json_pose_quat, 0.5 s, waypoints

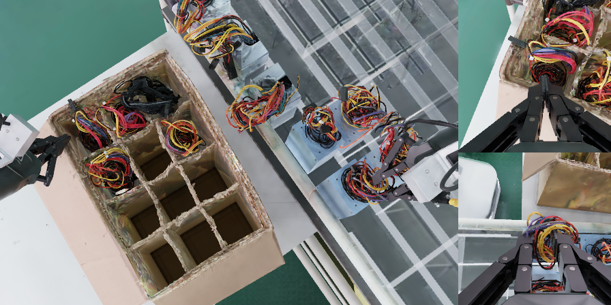R 251 -335 374, 0 60 -80, 98 18 13, 19. L 571 113 293, 30 -60 -74, -89 -45 0, 0. Camera 233 -63 1305, 19 -9 -98, -42 -91 0
{"right": {"position": [0.251, -0.335, 0.374], "rotation": [0.198, -0.593, -0.741, -0.247], "gripper": 0.019}, "left": {"position": [0.571, 0.113, 0.293], "rotation": [0.190, 0.795, -0.487, 0.308], "gripper": 0.000}}

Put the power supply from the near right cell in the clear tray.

{"right": {"position": [0.251, -0.339, 0.361], "rotation": [0.203, -0.594, -0.738, -0.247], "gripper": 0.000}, "left": {"position": [0.570, 0.114, 0.291], "rotation": [0.189, 0.796, -0.488, 0.305]}}
